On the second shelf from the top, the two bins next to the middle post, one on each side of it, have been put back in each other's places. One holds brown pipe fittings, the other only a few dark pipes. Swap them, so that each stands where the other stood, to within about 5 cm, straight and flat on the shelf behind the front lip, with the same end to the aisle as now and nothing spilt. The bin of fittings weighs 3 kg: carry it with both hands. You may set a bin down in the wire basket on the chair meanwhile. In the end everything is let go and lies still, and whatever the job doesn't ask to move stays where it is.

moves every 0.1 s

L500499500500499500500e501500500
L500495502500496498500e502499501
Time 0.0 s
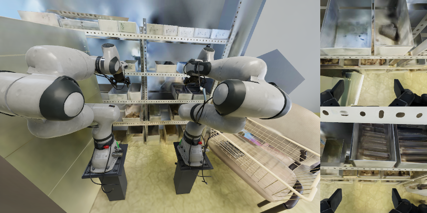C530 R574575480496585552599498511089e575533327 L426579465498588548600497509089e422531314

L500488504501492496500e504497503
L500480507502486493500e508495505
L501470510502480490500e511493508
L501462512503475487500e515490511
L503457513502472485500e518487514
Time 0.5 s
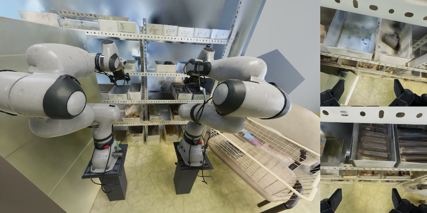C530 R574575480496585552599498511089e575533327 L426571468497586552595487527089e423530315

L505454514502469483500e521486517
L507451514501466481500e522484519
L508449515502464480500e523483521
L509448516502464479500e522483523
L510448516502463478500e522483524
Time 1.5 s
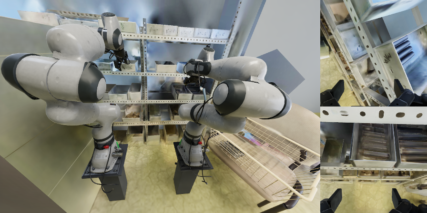C530 R574575480496585552599498511089e575533327 L430538477494582557529447579089e435523326

L512461512501473481500e514488522
L511465510501476483500e512489521
L510470508501479485500e510490518
L509476507500484488500e509492515
L507483504500488491500e507494512
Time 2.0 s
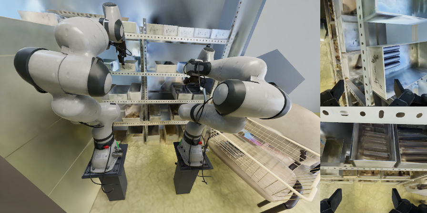C530 R574575480496585552599498511089e575533327 L432527480494581558498441581089e437520330

L506489503499493494500e506496509
L505493501499495496500
L504495500499497497500
L504495500499498498500
L504495500
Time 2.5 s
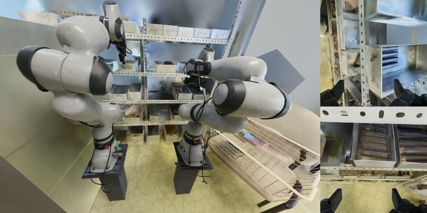C530 R574575480496585552599498511089e575533327 L433526481494581558493442581089e438519332

L503496500
L502497500
hold
hold
hold
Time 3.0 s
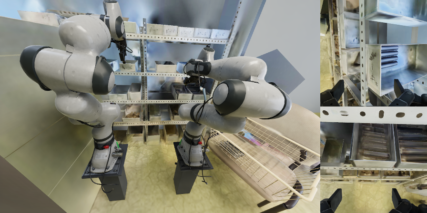C530 R574575480496585552599498511089e575533327 L433525481494582558492442581089e439519333

hold
hold
L499510511500500500477
L498520522500500500477
L498520524500500500480
L497525528501501500490
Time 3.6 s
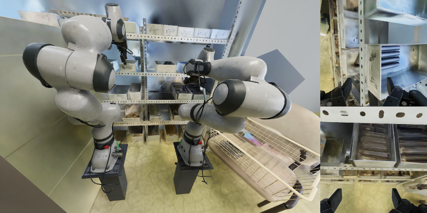C530 R574575480496585552599498511089e575533327 L433529485494583556492444582066e439517335

L497524527
L496524525
L497521521503500501500
L497518517503500501500
L498515513503500501500
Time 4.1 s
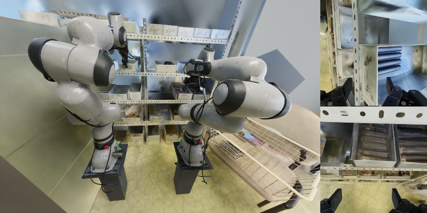C530 R574575480496585552599498511089e575533327 L433536492495583555491445583066e438514340

L498513511503500501500
L498512509504500501500
L498511509504500501500
L497511508503500501500
L497511508503500501500
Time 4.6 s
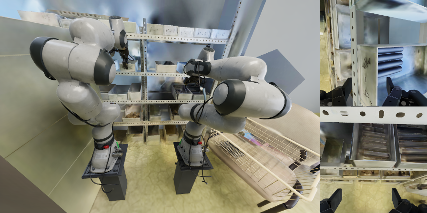C530 R574575480496585552599498511089e575533327 L433539494495583555491445583066e438514341

L498509507503501501500
L498506506503501501500
L499504504503501501500
L499503503503501502500
L499503503504501502500
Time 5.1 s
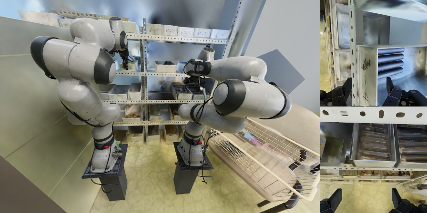C530 R574575480496585552599498511089e575533327 L432541496496583555491445583066e438513342

L499503503504501502500
L499503501503501502500
L499502499
L499500497
L499499497
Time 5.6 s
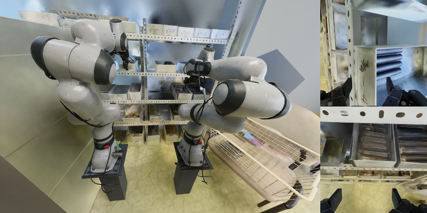C530 R574575480496585552599498511089e575533327 L432541497495582557492442581066e438514342

L500499497
hold
hold
hold
hold
hold
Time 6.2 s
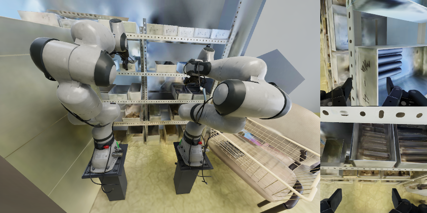C530 R574575480496585552599498511089e575533327 L432541496494581558493442581066e438514341

L500500501499500499460
L500500501499500499460
L500500501499500499460
L500500501499500499460
L500500501499500499460
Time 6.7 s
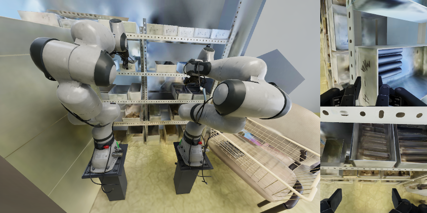C530 R574575480496585552599498511089e575533327 L432541496494581558493442581034e438514341

L500500501500500499466
L500501500499500499473
L500501500499500499473
L500501500499500499473
hold
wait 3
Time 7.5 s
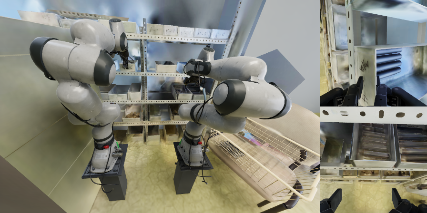C530 R574575480496585552599498511089e575533327 L432541496495582558493442581027e438514341

L500492500
L500482500
L500473500
L500463500
L500464502503499501490
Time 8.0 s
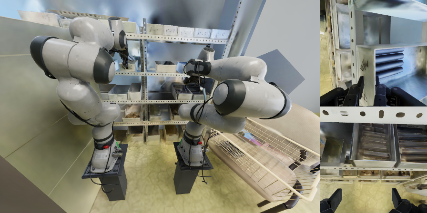C530 R574575480496585552599498511089e575533327 L432540495497585553492447584024e437513343

L500465503505499502476
L500466505506499503477
L499466505507499503477
L499465505507499503490
L499465505508499503490
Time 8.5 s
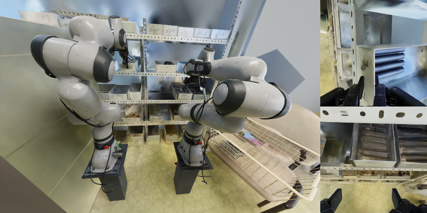C530 R574575480496585552599498511089e575533327 L433539495498585553492447585023e437512344

L498468504507499503490
L497476503506498503490
L495486501504498503490
L495496500502498502490
L497502500
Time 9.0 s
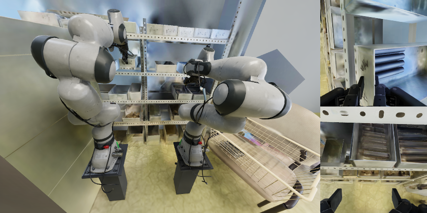C530 R574575480496585552599498511089e575533327 L432531496496582557493443582023e437513343

L499505500
L500505501
L500505501
L500504501
L500503501
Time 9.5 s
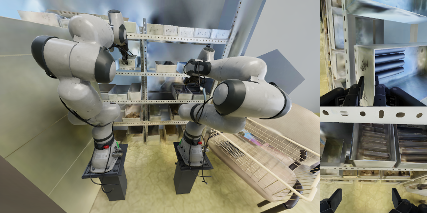C530 R574575480496585552599498511089e575533327 L432532496495582557492443582023e437513343

hold
hold
hold
hold
hold
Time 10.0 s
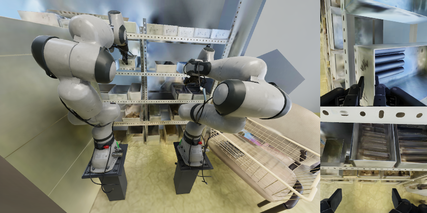C530 R574575480496585552599498511089e575533327 L432532496495582557492442581023e438513343

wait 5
L501498485
L501496470499499498490
L501496468
L504495457498498497490
L508496450498499496490
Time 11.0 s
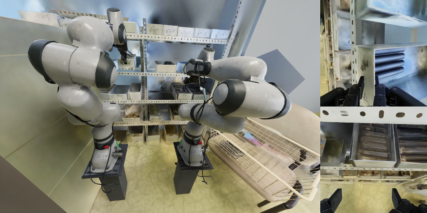C530 R574575480496585552599498511089e575533327 L431530489492581558491442581023e439516337

L511497445498499496490
L512498454498500495490
L515498454498500495490
L518498454498499495490
L521498451498499495490
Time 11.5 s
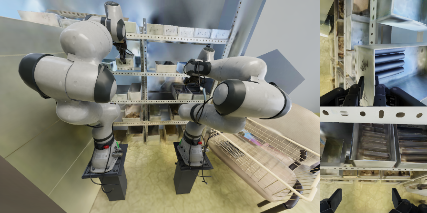C530 R574575480496585552599498511089e575533327 L434528474490582557487442581023e442525327

L519498460498499496490
L520497459499499496490
L520497457499499496490
L522497453498499496490
L519498461498500496490
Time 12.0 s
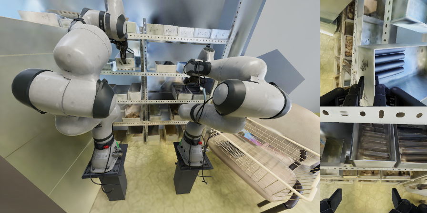C530 R574575480496585552599498511089e575533327 L439526459488581557483442580023e443533318

L520498460498500496490
L521497459498499497490
L522497455498499497490
L520497462498499497490
L521494460498499497490
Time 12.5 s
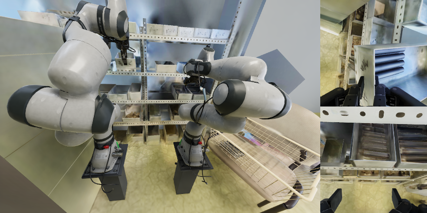C530 R574575480496585552599498511089e575533327 L444525446486581557480442579023e443542312

L521492458498499497490
L523491454498499497490
L520491463498500497490
L521490461498500498490
L521490459498500498490
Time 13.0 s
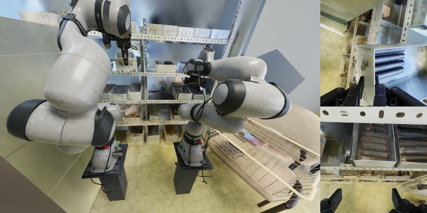C530 R574575480496585552599498511089e575533327 L449524433485581557476441577023e444548308

L522490455497499498490
L519491463497500497490
L524498465498501497490
L529505468497502498490
L533512467497502498490
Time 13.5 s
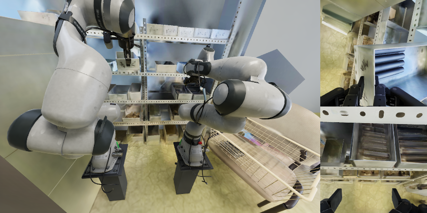C530 R574575480496585552599498511089e575533327 L456524419483581556473441576023e444555305

L536520475497503498490
L536526483497504498490e486511491
L535531490498505498490e482509490
L525527494497504498490
L524528498498505498490
